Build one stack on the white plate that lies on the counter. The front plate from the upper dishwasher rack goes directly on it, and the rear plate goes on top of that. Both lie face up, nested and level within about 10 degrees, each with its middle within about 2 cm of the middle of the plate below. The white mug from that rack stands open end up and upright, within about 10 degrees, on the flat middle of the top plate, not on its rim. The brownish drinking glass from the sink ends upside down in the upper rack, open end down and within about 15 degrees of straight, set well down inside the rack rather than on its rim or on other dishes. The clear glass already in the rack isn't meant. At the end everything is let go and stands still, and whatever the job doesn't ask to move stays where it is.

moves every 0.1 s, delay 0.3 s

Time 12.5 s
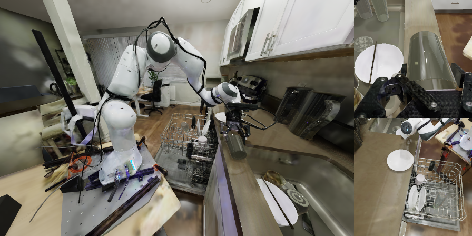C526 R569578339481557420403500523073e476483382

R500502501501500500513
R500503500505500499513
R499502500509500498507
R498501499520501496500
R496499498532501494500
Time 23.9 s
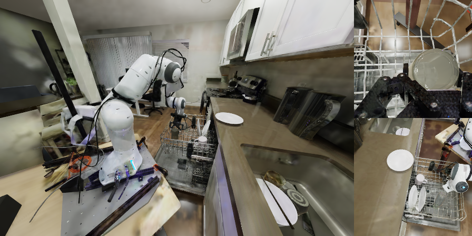C526 R493639442480582446403492523068e478498399

R502524505501498497490
R502517504501499497490
R502511504501499497490
R502506503500499497490
R501503503500499497490
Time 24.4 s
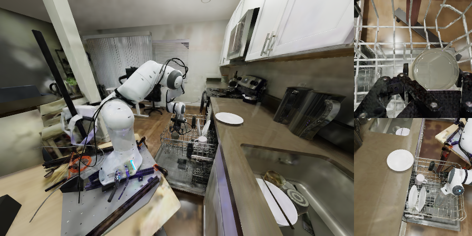C526 R493651443480582446403492523068e481506402

R501502502500498497490
R500502501500498497490
R500501501500498497490
R500501501500498497490
hold
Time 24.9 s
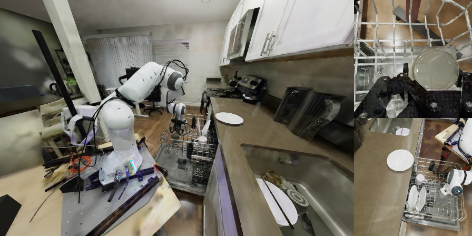C526 R494653443480582446403492523069e481508403

hold
hold
R501501498
R501500497
R501500497
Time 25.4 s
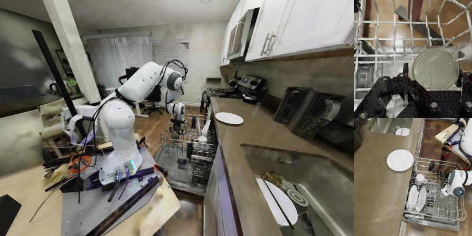C526 R494653444483582446403494522068e480508404

R501500497
R500500497
R500500497
R500500497
R499500497500500500520
R499500498500500500520
R499497498500500500520
R499494500500500501513
R499484504
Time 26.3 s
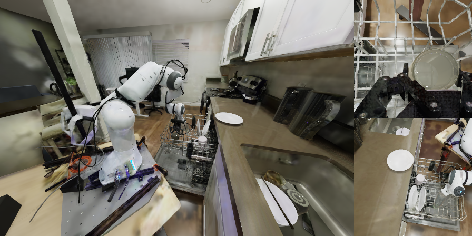C526 R494653444484583446402495522072e480508404

R499475507
R499463508
R497454508
R494441508499501503500
R492432507498501504500
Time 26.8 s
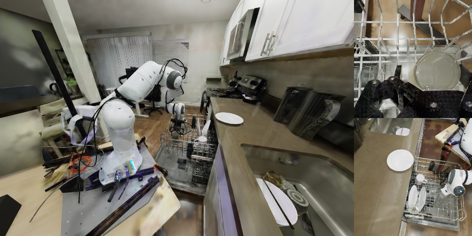C526 R496652444485583447402496522088e479506403

R493423507500501505500
R495418507501500505500
R508424511506500506500
R520431514511499506500
R538444520518499506500
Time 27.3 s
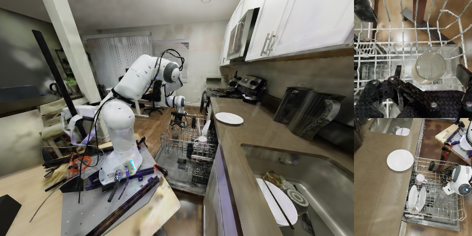C526 R498634448487584447402499522088e475497400

R552456524523499507500
R562465532527499507500
R568470537530499507500
R569472541531498506500
R569473544531498506500
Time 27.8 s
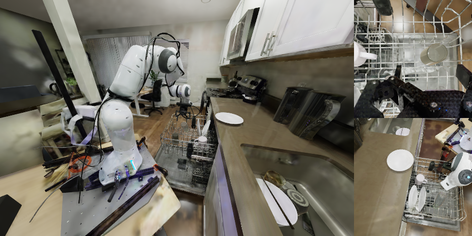C526 R512612454488592462402496521088e473486390

R565482544530498505500
R563492544529497506500
R554506539525497506500
R547516535521497506500
R534517530517498505500
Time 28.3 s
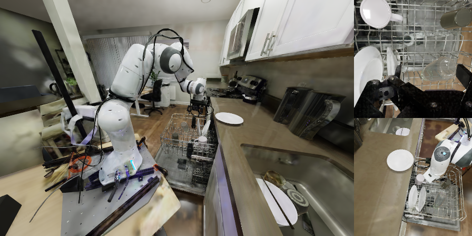C526 R540603464488599496402488517088e480487382

R523514527513498505500
R511507523510498505500
R505500519508498505500
R501495517506498504500
R500494514506498504500
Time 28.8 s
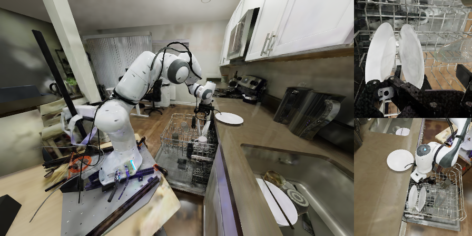C526 R556608470486598514402485514088e489495381

R499494513505498504500
R499495511505498504500
R500497508504499504500
R500499504502499503500
hold
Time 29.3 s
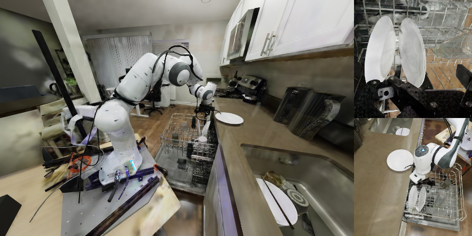C526 R557608473485597517402483512088e490498381

R498500500
R497499500
R497498499
R498499499
R499499498
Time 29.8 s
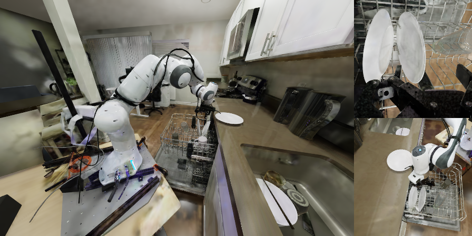C526 R557608474483596520403480511088e492499381

hold
hold
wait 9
R499501498
hold
hold
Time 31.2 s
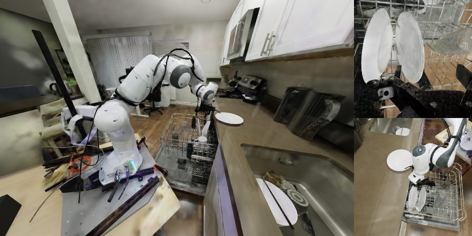C526 R557607475482596520403480511088e492499381

hold
hold
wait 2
R501503502500500500460
R500505503500500500460
R499513506501500500460
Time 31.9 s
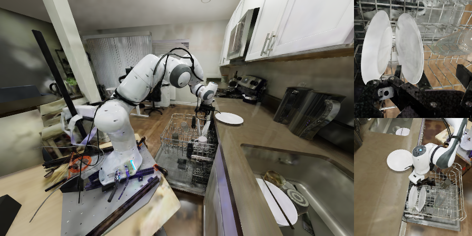C526 R556608474482597519403480511088e491499381

R499520510501500500460
R499528513501500500466
R500534516502500500476
R502535517502500499487
R503534516
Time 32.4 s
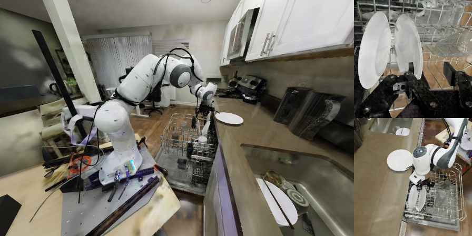C526 R555609474482597518403480511048e491499382

R506529515
R507525514
R509519513
R509516511
R509512510
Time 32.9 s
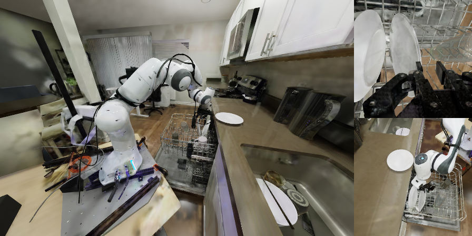C526 R552619476480597517403478510030e492504384

R510510509
R510508509
R510507509
R510507509502501498469
R510507509502501498469
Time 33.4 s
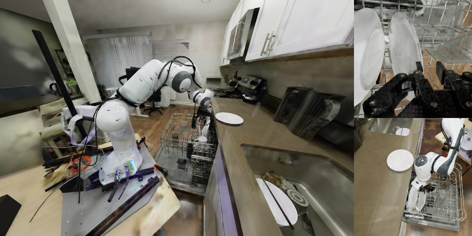C526 R551622477480596518403478510030e493506385

R508507508501500499473
R504506507501500500484
R499504506501500501494
R498504506501500500495
R498504506501500500495
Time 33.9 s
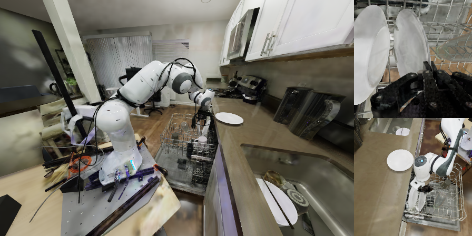C526 R554623478482597518403480511005e494507385

R498504505
R498504505
R498504505
R498502506
R497499506
R496492506
R494484506
R491471507
R488459507
R484442507
R482430505
R480427498
R478429492
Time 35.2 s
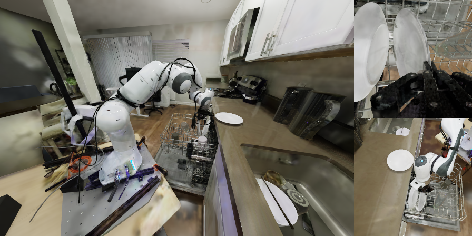C526 R554620480483597519403480511005e493506385

R479443489499499503495
R480456487499499503495
R483471487499500503495
R486481487499500503495
R487486488500500504495
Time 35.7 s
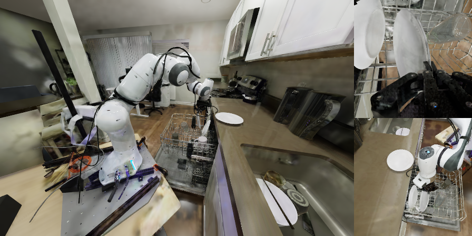C526 R551600484485597520402482511005e488497384

R488487489500500504495
R489486489500500503495
R490485490500500503495
R491485491
R493488493
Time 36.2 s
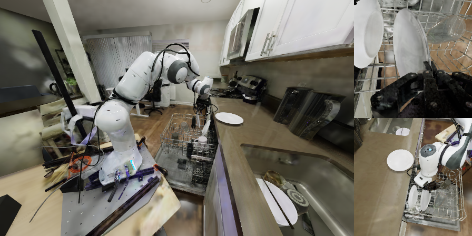C526 R550598483484597519402482511005e487495383

R495493496
R497498498
R499502500
R501504502
R503503502
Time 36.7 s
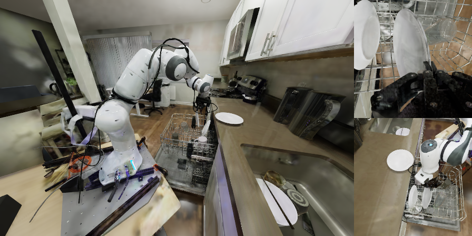C526 R547594480482597519403480512005e485492381

R504502503
R504501503
R504501504
R503501504
R503501504
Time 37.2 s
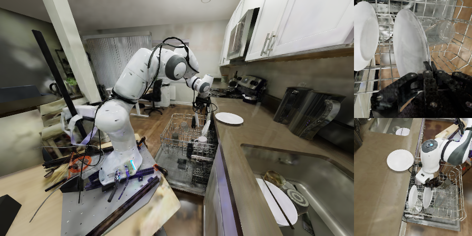C526 R547594480482597518403479511005e485491381

R503501504
R503501504
R503501504
R502501503
R501501502
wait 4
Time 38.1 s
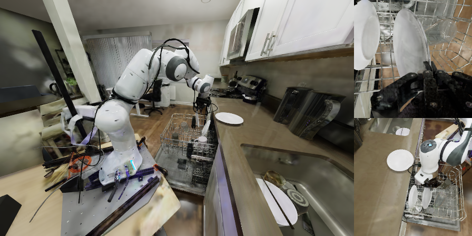C526 R548595480482596519403479511005e486492381

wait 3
R498494498498501498495
R496488497497502497495
R491469494491504492495
R487451490486507488495
R480430484480509483495
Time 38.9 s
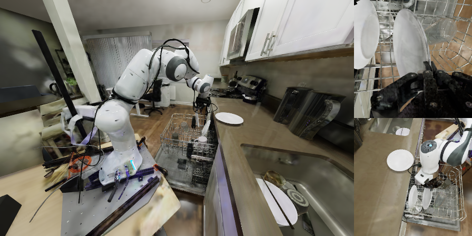C526 R547594481482596519403480510005e485491382

R474416477475511480495
R477412470473513477495
R483414465473514476495
R506430458475516473495
R527446453477517471495
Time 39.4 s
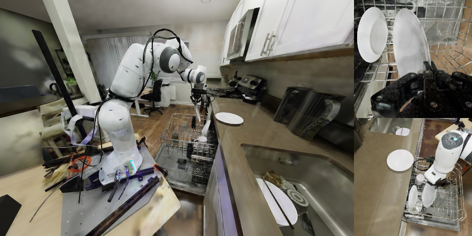C526 R542576483497600506402496519005e475484384

R553466447478519468495
R570480443479519466495
R576490441481518466495
R575496443483517466495
R565506444486513470495
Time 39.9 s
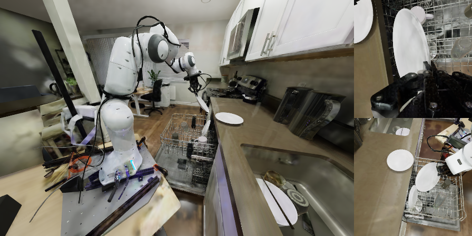C526 R546553471529593477412535531005e463476386

R556513445489510473495
R546521446493506476495
R541526445495503478495
R534528448496501481495
R529528451497501484495
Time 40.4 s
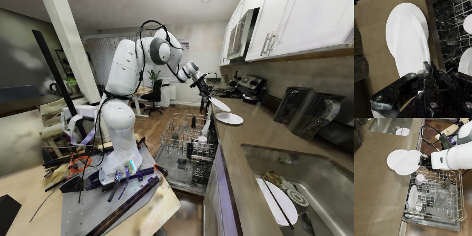C526 R571555452553572455436569535005e465479388

R521526460498500488495
R517524469498500491495
R512520479498499493495
R509518485499499495495
R507512490499499495495
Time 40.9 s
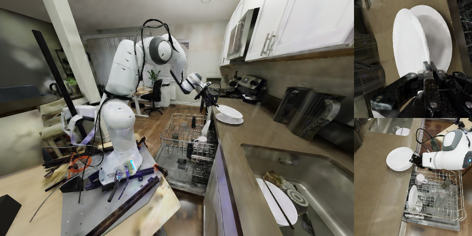C526 R583568437564560452450580534005e467480387

R506507491499499496495
R506502492499500496495
R505501492499500497495
R505501492499500497495
R505501492499499497495
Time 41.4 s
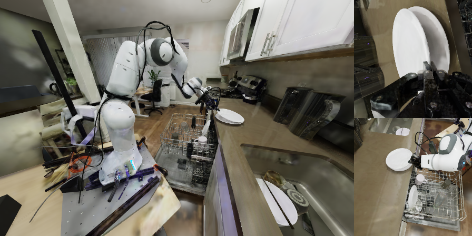C526 R584574434565558452453581534005e469481387

R505501492499499497495
R505501492499499497495
R504500492
R502500494
R501499497
R500498499
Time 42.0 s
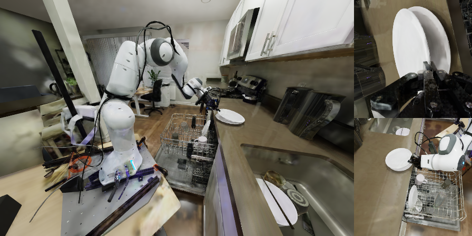C526 R585574433567557452454582533005e469481387

R499498500
R499498500
R499498500
R499498500
R499498500
R499498500
R499498500
R499498500500500500521
R499498500500501500521
R499499500501501503519
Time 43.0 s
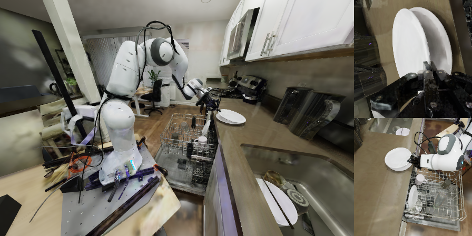C526 R586575432568556452455583533005e469481387

R498502499502501506509
R497506499507500513500
R497509500511500520500
R495508503514500525500
R494506505516500526500
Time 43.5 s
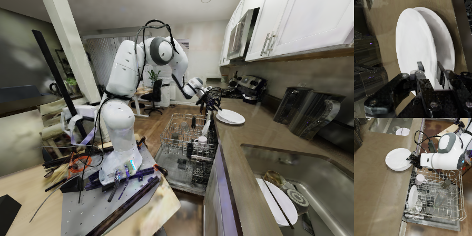C526 R586573432567557452454582534026e469480385

R490504511514499523500
R487503516513499520500
R480499521510498517500
R475493525509498514500
R469496529509497510500
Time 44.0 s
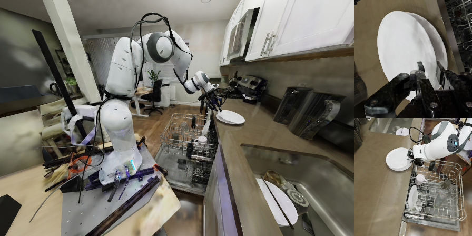C526 R584574431549579463436561547025e470478380

R463502530509496507500
R457524534512494502500
R453545536515492498500
R452563536517491495500
R452572535517491493500
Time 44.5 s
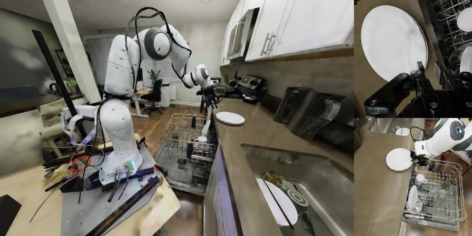C526 R576570441542587475429549550025e467475377

R463572533516492494500
R476569532516493497500
R498565531515494501540
R515563530514495504540
R526559529512496506540
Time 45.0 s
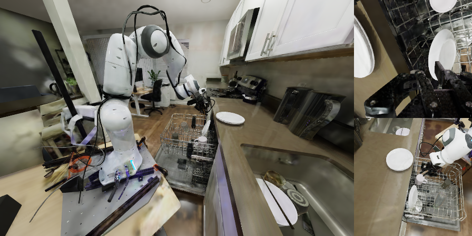C526 R561589455552586499426545550025e466474378

R531556530511496506536
R529546527509497504526
R524537522506497503516
R518526516503498502506
R513517512
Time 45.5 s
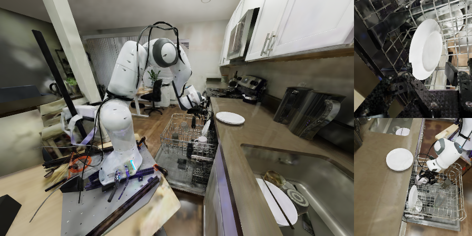C526 R563606462547587516421533552063e475482382

R509512510
R506511508
R505511507
R504512506
R503510505
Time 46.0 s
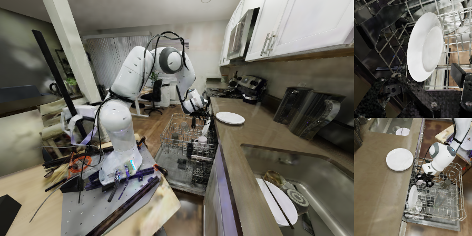C526 R567612466546586520420531552074e481489384

R502506503
R501502501
hold
R499497499
R499497499
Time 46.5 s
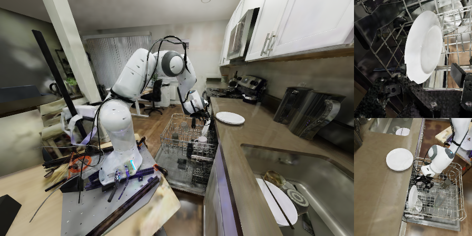C526 R568615467545587521419529551074e483491386

R498498498
R498498498
R498498498
R498498498
R498498498
R498498498
R498498498
R498499498
R498499498
R498500498
R499500498
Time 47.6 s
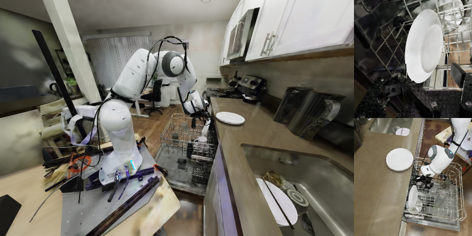C526 R569615468545587521420529552074e483492385

hold
hold
hold
hold
R503503500
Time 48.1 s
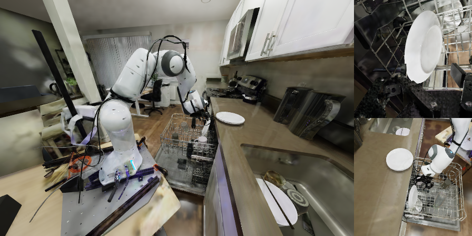C526 R568614467545587521419529552074e483491385

R506505501
R513512502
R520520504
R526528507
R531534510
R530537513
R528536515
R522532516
R517527516501498499500
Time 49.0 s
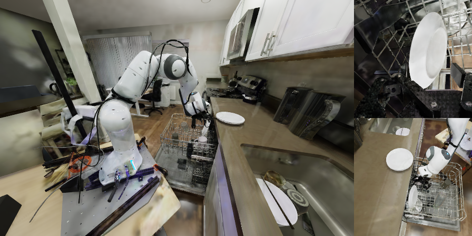C526 R572619466544587520420529552074e486495386

R508519516502496501500
R500513517503494503500
R492507517504492505486
R488503515505491506486
R484501512505490507489
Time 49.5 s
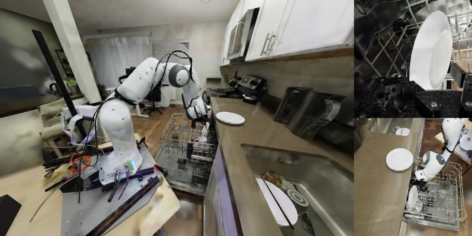C526 R576628469543588520418528550074e490503388

R479501509505489509500
R478500507505487510485
R478500505504486511485
R483501501502484511473
R487502500500483511483
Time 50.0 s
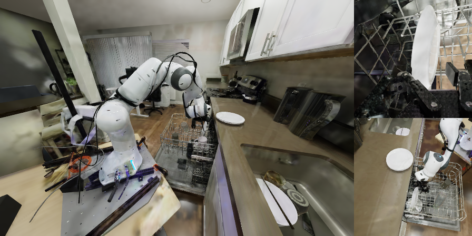C526 R571626473534589529411520542058e494504381

R493503500499483510485
R497503500499483509495
R500504502499487507500
R504505503500490505500
R505506504500495503500
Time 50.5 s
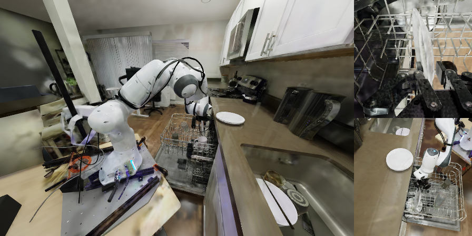C526 R565624472516592535403508522029e500506368

R505507505500498503500
R505507504
R505506504
R506505503500501502470
R506504502500501501470
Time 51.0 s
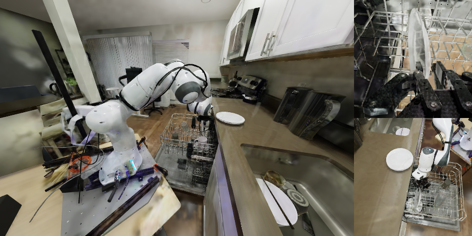C526 R564624472509593536401505511029e502509363

R504503502500501501474
R502502501500500501484
R501501500500500500489
R501502500500500500489
R501502500500500500489
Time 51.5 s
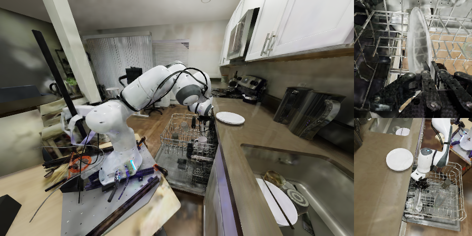C526 R565624473507593536401503511010e503511363

R501502500
R501502500
R501502500
R501499500
R500496500
R497489501501500501490
R495481501501500503490
R491468502501500504490
R488456503502500505490
R483443504502500506490
R479435503502501507491
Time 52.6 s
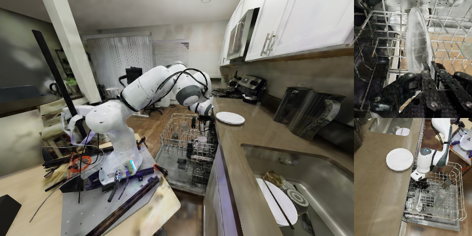C526 R564624473505593536401501511010e503511363

R477434500501501507492
R477437496500500505493
R482451492499500503495
R484464491498500502495
R488479491498500500495
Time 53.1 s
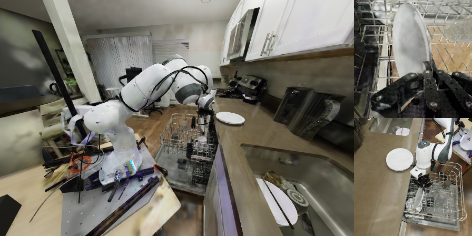C526 R559607477494591541401488511005e502506358

R491488492
R494492492
R495493492498500498495
R496492493498500498495
R497492494498500498495
